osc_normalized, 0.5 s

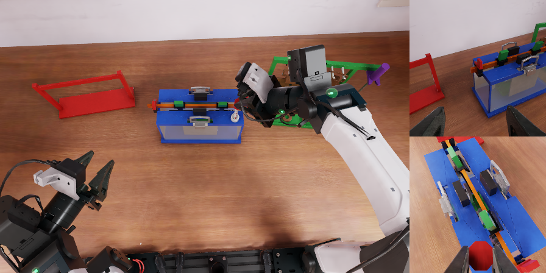R 372 -70 226, 34 67 -66, 88 -48 -3, 17. L 232 250 249, 88 -44 -21, -45 -89 -1, 47. Camera 72 27 797, 35 -1 -94, -4 -100 0

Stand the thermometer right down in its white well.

[-0.006, -0.004, -0.154, 0.015, 0.044, 0.170, 1.00, 0.000, 0.000, 0.000, 0.000, 0.000, 0.000, -0.02]
